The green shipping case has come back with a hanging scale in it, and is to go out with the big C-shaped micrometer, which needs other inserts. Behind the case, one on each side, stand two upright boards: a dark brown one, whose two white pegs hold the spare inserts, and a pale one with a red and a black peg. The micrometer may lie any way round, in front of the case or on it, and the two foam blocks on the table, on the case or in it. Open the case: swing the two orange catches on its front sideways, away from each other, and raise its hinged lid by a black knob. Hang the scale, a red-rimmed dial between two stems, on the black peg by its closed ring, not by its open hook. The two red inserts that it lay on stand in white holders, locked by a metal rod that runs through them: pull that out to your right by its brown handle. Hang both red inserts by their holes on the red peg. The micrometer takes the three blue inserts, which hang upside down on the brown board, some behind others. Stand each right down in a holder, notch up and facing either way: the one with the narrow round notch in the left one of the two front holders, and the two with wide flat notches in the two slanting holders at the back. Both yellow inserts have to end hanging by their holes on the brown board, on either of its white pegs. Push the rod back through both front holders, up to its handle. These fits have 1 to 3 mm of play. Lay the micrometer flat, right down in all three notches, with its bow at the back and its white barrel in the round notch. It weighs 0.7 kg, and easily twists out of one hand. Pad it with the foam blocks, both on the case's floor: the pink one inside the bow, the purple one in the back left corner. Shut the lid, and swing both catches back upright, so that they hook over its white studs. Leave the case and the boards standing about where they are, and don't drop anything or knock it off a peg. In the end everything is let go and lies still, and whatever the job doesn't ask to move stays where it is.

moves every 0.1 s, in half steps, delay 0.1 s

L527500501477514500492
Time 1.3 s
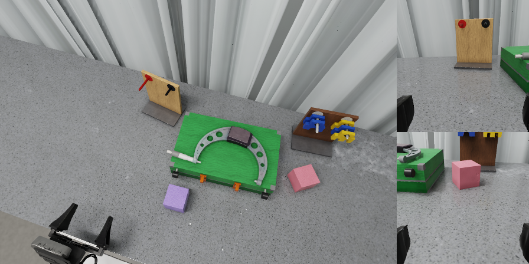C563 R575684240514515598599498486100 L432676280530500595595503470100

L554500502452526500492
L575494503438532502500
L584488505437530504500
L582490505442524507500
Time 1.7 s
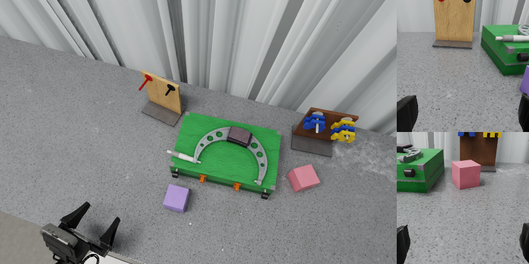C563 R575684240514515598599498486100 L440677280543524587590495457092

L580492504447518512500
L569492504456510514500
L560490507465502516500
L565490510471494522500
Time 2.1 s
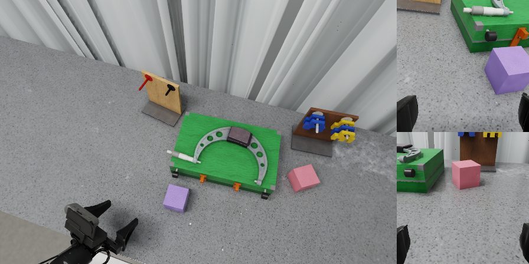C563 R575684240514515598599498486100 L453676279550551570585485450092

L573490512470492527500
L580488514477482529500
L580486514483476531500
L579488516496466530500
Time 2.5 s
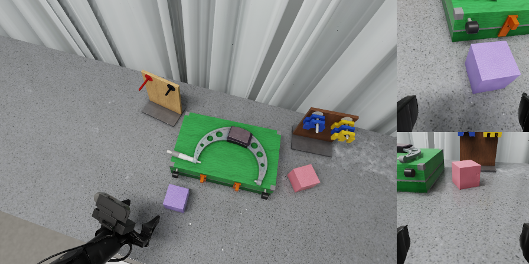C563 R575684240514515598599498486100 L467675280541569560588486455092

L575488519507458527500
L559496526514458523500
L540498533519460518500
L509502535518472514500
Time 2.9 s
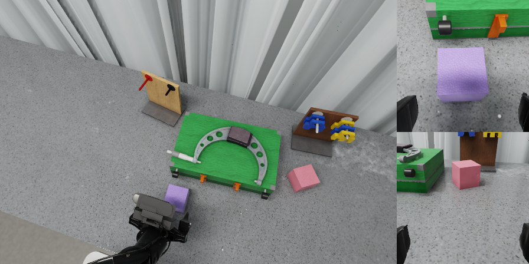C563 R575684240514515598599498486100 L485679281523575562595495471092

L486500535517480510500
L473486530515486509500
L471478524515490509500
L471474522515492509500
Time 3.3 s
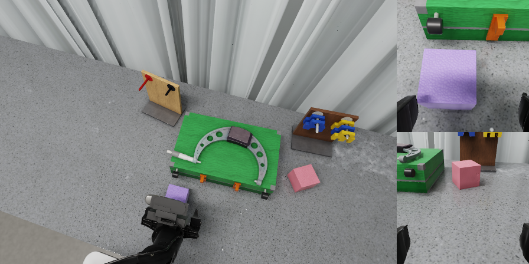C563 R575684240514515598599498486100 L488683282518575564597497477092

L471472522515492509500
L470472520515492509500
L468474521515492509500
L470476518513492509500
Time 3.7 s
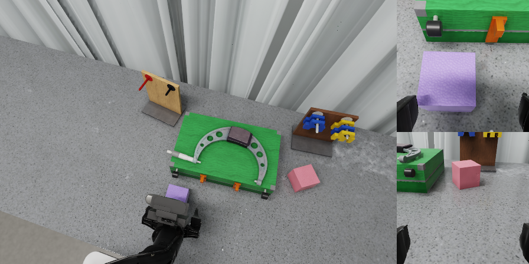C563 R575684240514515598599498486100 L489682283518573566597498476092

L472482512508492506500
L479486506505492505500
L486490504502494501500
L492496502
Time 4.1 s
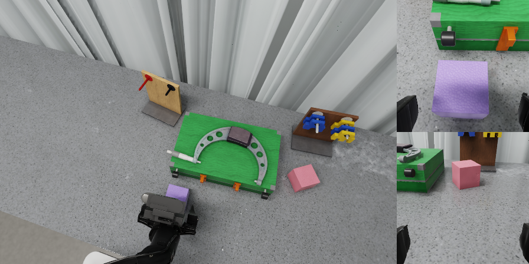C563 R575684240514515598599498486100 L485680285513571569598502479092

hold
hold
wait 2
L502518508500502500500
L502534516500504500500
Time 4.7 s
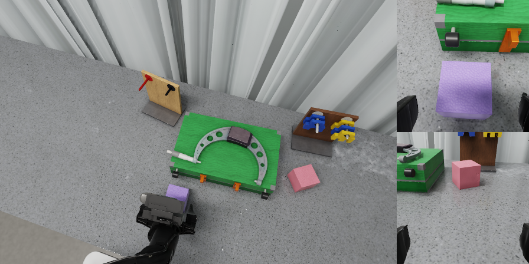C563 R575684240514515598599498486100 L485680285513571569598502480092

L506548521498508501500
L510556522498510501500
L511556520498510501500
L513554517498508501500
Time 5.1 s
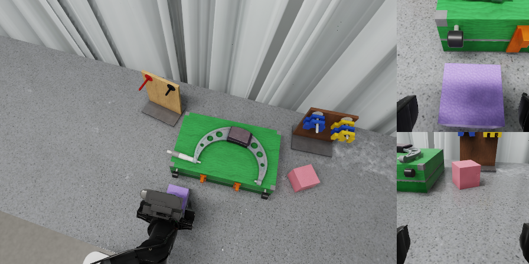C563 R575684240514515598599498486100 L484686289514571569598502478092

L512544513498506501500
L511536510498506501500
L507524504
L506518500
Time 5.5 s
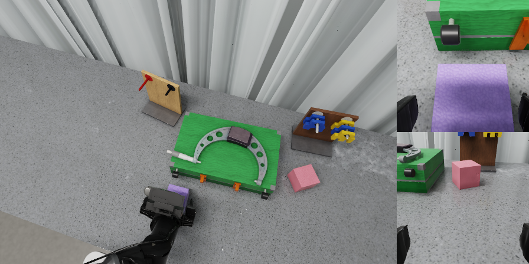C563 R575684240514515598599498486100 L485691291516570570597502476092

L503514497
L503514497
L503514497
L503512497
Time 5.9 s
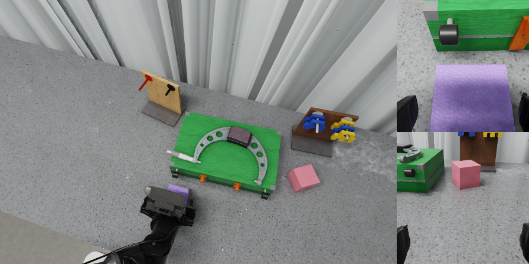C563 R575684240514515598599498486100 L485691292516570569597502475092

L503510497
L501506498
L499504498
hold
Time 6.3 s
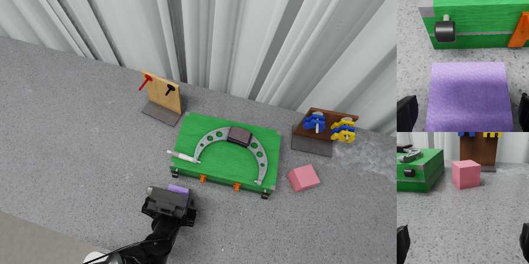C563 R575684240514515598599498486100 L485692292517571569597502474092

hold
hold
hold
L497484490
L495468483
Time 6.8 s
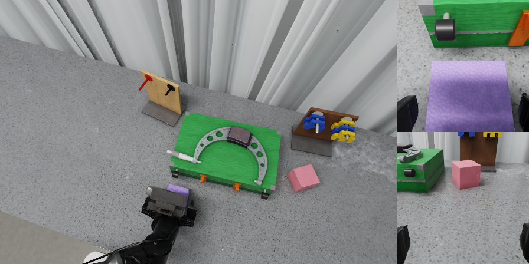C563 R575684240514515598599498486100 L485693291516571569597502474092

L494452477
L494438477
L494430477501498498500
L494428477
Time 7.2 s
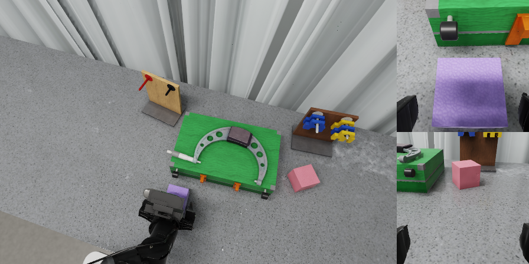C563 R575684240514515598599498486100 L484688288516572568597502475092

L497436490
L501446502
L503472510
L503492512
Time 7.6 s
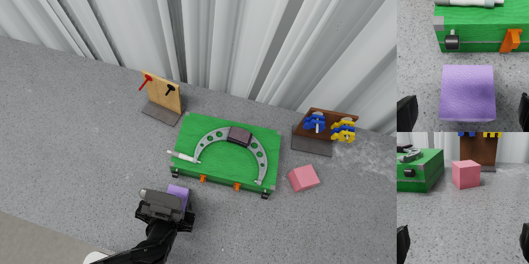C563 R575684240514515598599498486100 L484680287515572567597502476092

L503498510
L504498507
L507496504
L507496504
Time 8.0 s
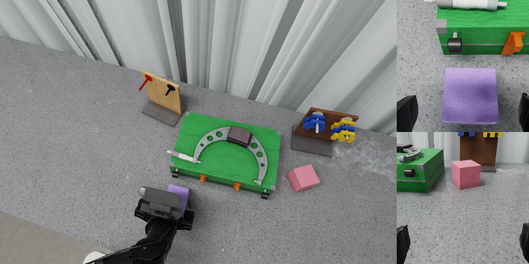C563 R575684240514515598599498486100 L484679287515572568597502477092

L507496504
L507496504
L507496502
L505496503
hold
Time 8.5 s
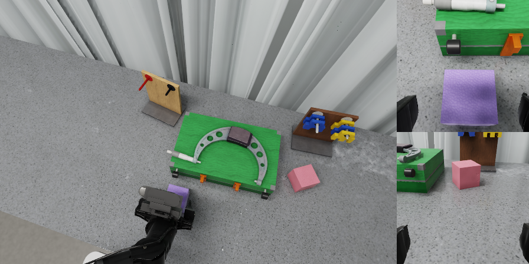C563 R575684240514515598599498486100 L484679288516572568597502476092

hold
hold
hold
L501518504
L502536508
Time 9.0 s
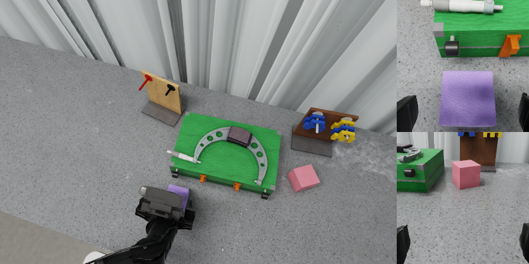C563 R575684240514515598599498486100 L485679288516571568597502476092

L503550510
L503556512
L501550510
L497544511
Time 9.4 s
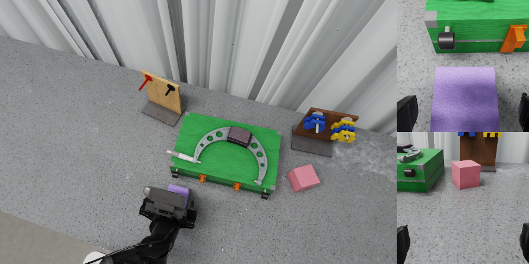C563 R575684240514515598599498486100 L486687290517571568597501475092

L496534507
L495526505
L495516503
L492508502
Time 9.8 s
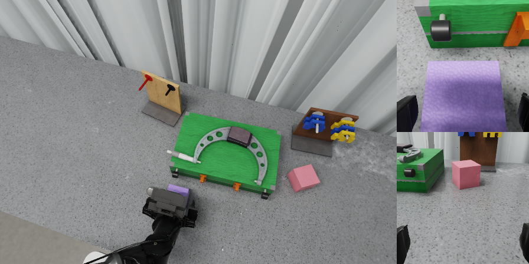C563 R575684240514515598599498486100 L487692291518571568597501474092

L490502501
L490502501
L490502501
L489502499
L489502499
L492500500
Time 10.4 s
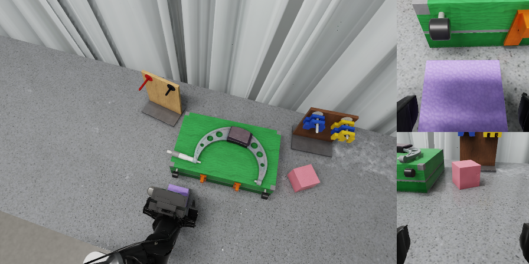C563 R575684240514515598599498486100 L486693291518571568597501474092

L492498500
L494498500
L494498500
L496498499
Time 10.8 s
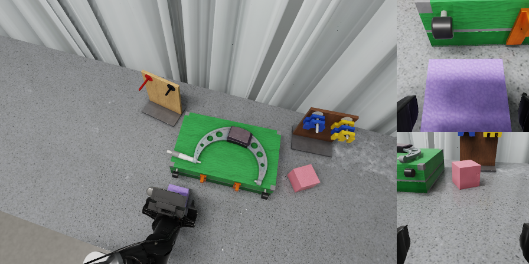C563 R575684240514515598599498486100 L486693291517571568597501475092

hold
hold
hold
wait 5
L500500500498502501460
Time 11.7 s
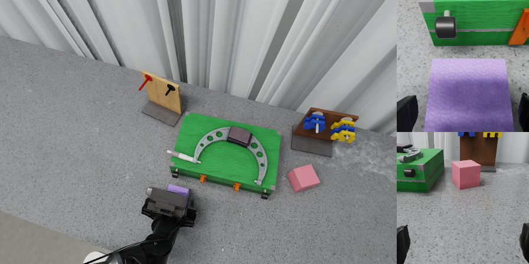C563 R575684240514515598599498486100 L485693291516571568597501475092

L500500500498502501460
L502500501500502500475
L502500501500502500494
hold
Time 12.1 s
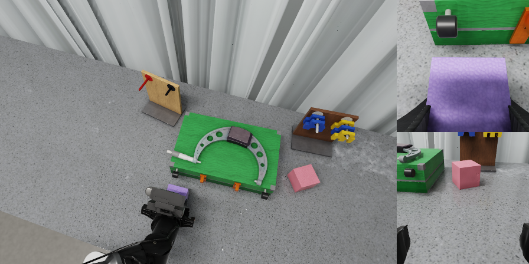C563 R575684240514515598599498486100 L485693291516572568597502475055

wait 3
L504500499
hold
hold
R487500514486492504460 L502470499
R472500526475486507460 L502440499
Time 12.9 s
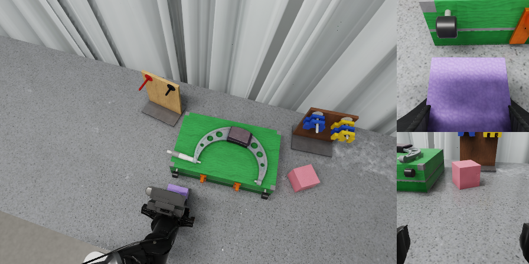C563 R575685240514517598599498486093 L485693291516572568597502475055

R455490541473478509460 L478426510492502502500
R446468554480474510460 L449430520485504506500
R437460566488474509460 L419454532479510508500
R431456574494472508463 L410474536477516506500
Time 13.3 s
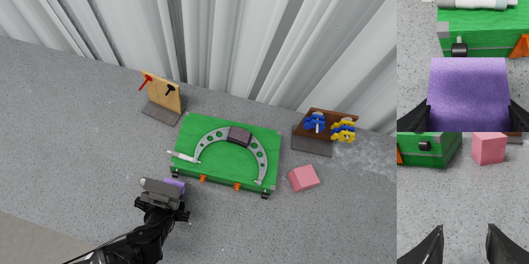C563 R568690246501537593600501499030 L481682294517575564596502473055

R425456582498474507479 L414486542479518499500
R418454588502476508500 L423490545484518494500
R420454589506482509500 L433494553494518487500
R424452587510486508500 L442492563502518483500
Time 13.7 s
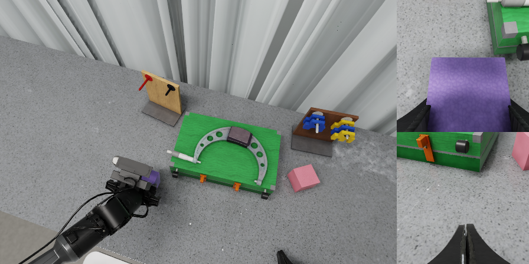C563 R555689257485545588599505514000 L462680301516584552594502467055

R417452594513490501500 L446494576511518480500
R410452605512492497500 L447494589517516479500
R406450614513500493500 L446496601524514481500
R403448617514506492500 L445500612529510484500
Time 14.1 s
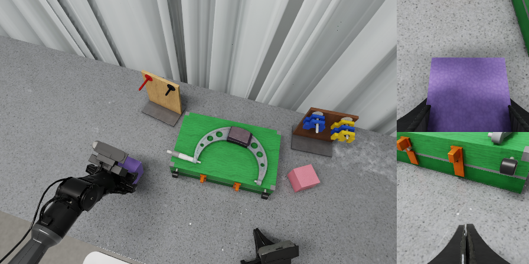C563 R541689272478547586598506521000 L448681310525583550590499457055

R421454602514506492500 L452514608530506488500
R440458584513506494500 L456520601530502490500
R461460562512502499500 L474528575524496489500
R471458547513498503500 L487534553518492489500
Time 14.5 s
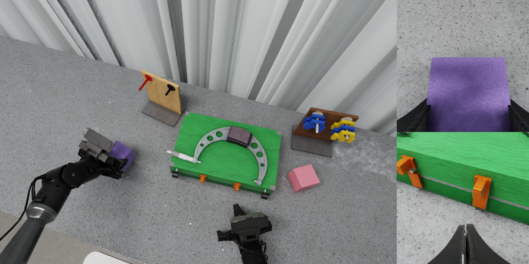C563 R530691287486547587599500516000 L439686323532577555586502448055

R479452528514494505500 L495532536513488488500
R482446517514494507500 L497528528511486489500
R487438512514494507500 L496518524510486489500
R487436512514494507500 L495512522508484490500
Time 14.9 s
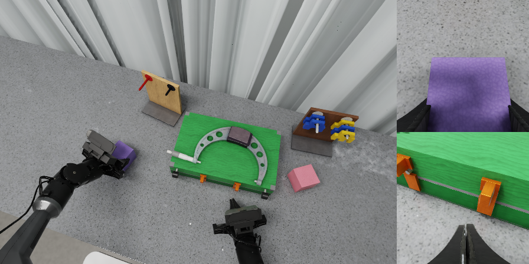C563 R528693290487548587599498516000 L439693326534574557584503446055

R487436512516494504500 L495510520504484491500
R487438512514494505500 L494508516501484489500
R489448507512494505500 L493506514499484490500
R492464502507496504500 L495506514500486492500
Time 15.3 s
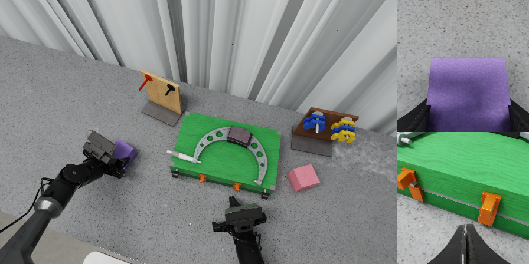C563 R527688292485544588599499517000 L439693327535573559584504446055

R496484499 L495506514500486492500
R498496499 L495506514500484492500
L495506512500486492500
L496504507498490494500
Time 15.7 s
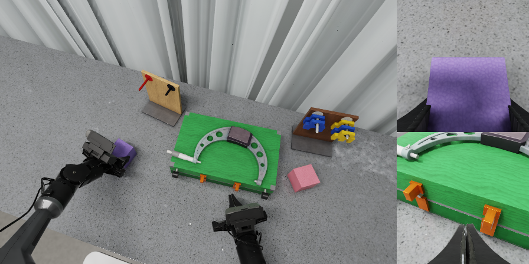C563 R526685292484542589598500518000 L439693328534572561586503449055

L499504502
L502504499
hold
R496506518 L499504498499500498517
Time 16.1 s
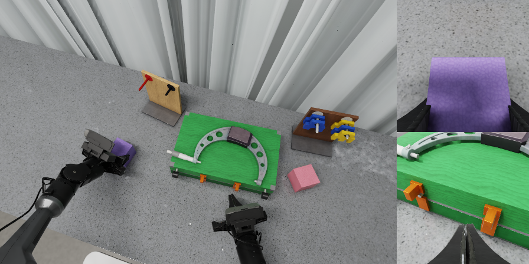C563 R526685292483542589598500518000 L438694329533571562588501452055

R493512537 L499504498499500498517
R494520549502500499500 L502498499500502500509
R495526551 L501484504
R512518530 L501460504
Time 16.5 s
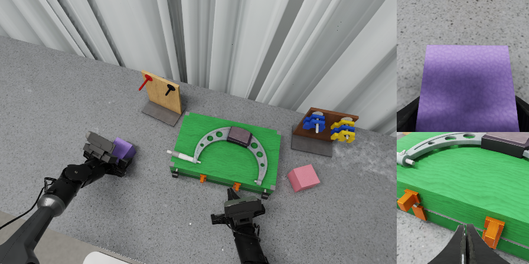C563 R526687298483542589598500518000 L438697328533573560588500452071

R525506510 L501438502
R534500497 L498424494
R539500490 L496420485
R543504489 L495434483
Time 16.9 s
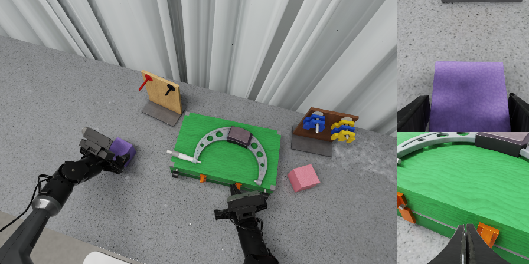C563 R529688300483542589598500519000 L438689328533572561588500452071

R545508490 L494446485
R543506482 L495466491
R541504475 L497478497
R532492458 L498484501
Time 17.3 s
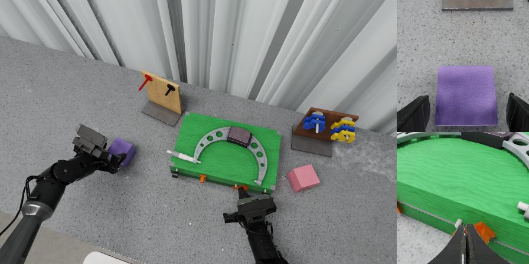C563 R535689297483543589598499520000 L437683326533573560587500451071

R525484448 L498486501
R519482454 L499484502
R515488463 L499486502
R506498478 L499488502
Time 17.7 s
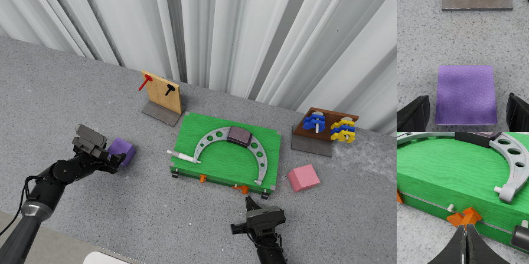C563 R539686290483541589598500519000 L437682326533573560587500452071

R503504489 L500492500
R501508496 L500496500
R501510498
R501510498
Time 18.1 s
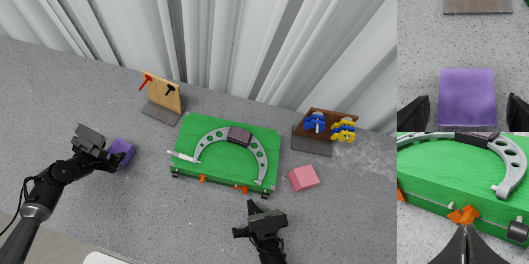C563 R539685288483541590598500519000 L437681326533572561588500452071

R501510498
R501508498
R502504501
hold
